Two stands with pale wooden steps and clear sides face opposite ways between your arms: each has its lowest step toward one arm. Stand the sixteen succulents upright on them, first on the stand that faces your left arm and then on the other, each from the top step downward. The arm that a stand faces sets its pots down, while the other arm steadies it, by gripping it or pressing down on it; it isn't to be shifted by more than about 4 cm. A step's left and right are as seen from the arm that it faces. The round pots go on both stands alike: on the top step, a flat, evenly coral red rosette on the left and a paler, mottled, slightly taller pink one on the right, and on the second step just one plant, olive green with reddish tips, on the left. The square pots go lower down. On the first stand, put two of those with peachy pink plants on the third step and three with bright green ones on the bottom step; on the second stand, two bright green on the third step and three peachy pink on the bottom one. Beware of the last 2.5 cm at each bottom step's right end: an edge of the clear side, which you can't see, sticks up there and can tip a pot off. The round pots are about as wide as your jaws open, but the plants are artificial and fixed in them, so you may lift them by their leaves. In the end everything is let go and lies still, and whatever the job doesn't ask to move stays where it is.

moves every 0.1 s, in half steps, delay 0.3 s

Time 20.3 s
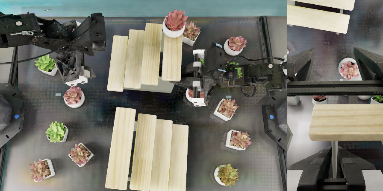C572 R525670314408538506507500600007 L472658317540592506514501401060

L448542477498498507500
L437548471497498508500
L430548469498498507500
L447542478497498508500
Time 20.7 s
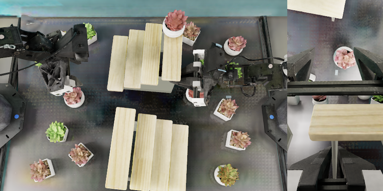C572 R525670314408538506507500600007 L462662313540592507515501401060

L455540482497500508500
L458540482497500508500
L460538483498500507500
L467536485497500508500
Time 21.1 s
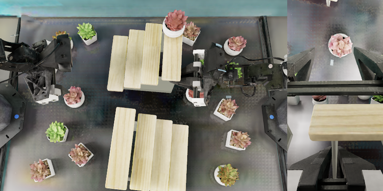C572 R525670314408538506507500600007 L454665308540592507515501401060

L469534488497500508500
L475532491497498508500
L480528494497498508500
L487532495498500510500
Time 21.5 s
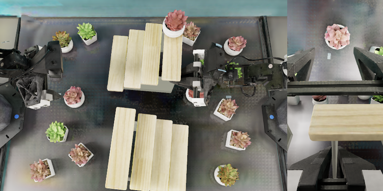C572 R525670314408538506507500600007 L449668306540591507515501401060

L494534497498500510500
L496538498497500508500
L494540500497500508500
L493534498498500510500
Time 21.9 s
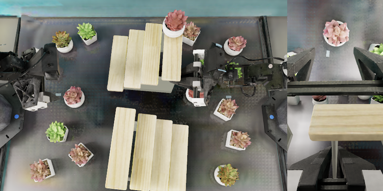C572 R525670314408538506507500600007 L448669305540591507516501401060

L490528498497500511500
L490526498497500511500
L490526498497500511500
L490524498498500510500
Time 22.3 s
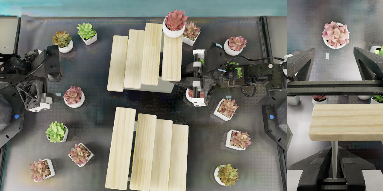C572 R525670314408538506507500600007 L448671305541591507516501401060

L490524498497500508500
L492518500498500507500
L493512498
L497506500
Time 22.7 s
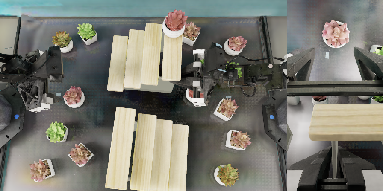C572 R525670314408538506507500600007 L448673305538592507515501401060

hold
hold
hold
hold
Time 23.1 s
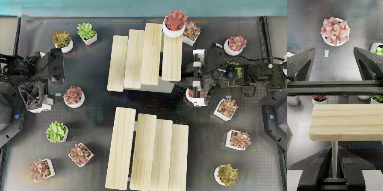C572 R525670314408538506507500600007 L447674305536593506515501401060

L513526502
L524554505
L524558502
L521550499
L518544499
L514534500
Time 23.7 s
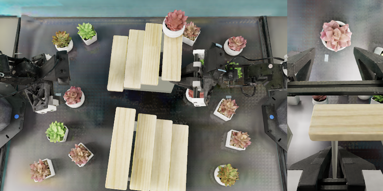C572 R525670314408538506507500600007 L450681306536593506516501401060

L510524502
L506512500500502500460
L501504499500502500460
L499502499500500500460
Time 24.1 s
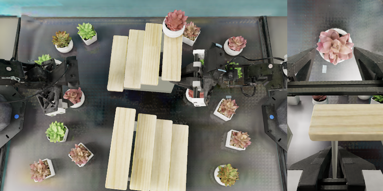C572 R525670314408538506507500600007 L453687306536593506516500401060

L500500500501502499460
L499500499500502500460
L499500499500502500460
L499486499
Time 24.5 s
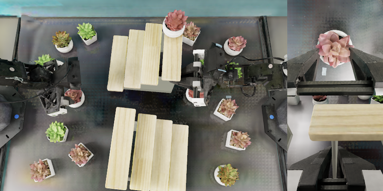C572 R525670314408538506507500600007 L454688306536593506516500401043

L499472499
L501436501
L508404503
L510424505
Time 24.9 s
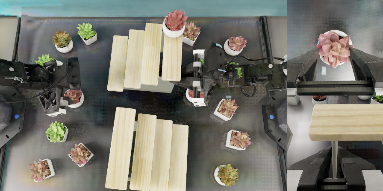C572 R525670314408538506507500600007 L452687306535594505515500401043

L510456505
L510480505
L513484505
L513484505
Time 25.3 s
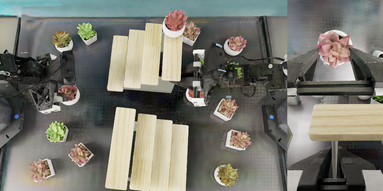C572 R525670314408538506507500600007 L452677305534594505515500401043

L511486503
L508488503
L504494502
L504496502
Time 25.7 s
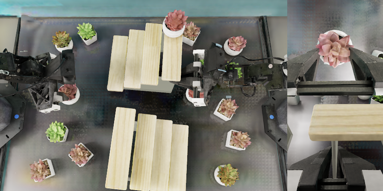C572 R525670314408538506507500600007 L452676306535593506515500401043

hold
hold
hold
hold
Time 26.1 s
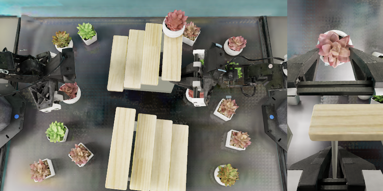C572 R525670314408538506507500600007 L453675306536593506515500401043

L538476508
L579450517
L603436522
L608432522
L608430522
L608430522
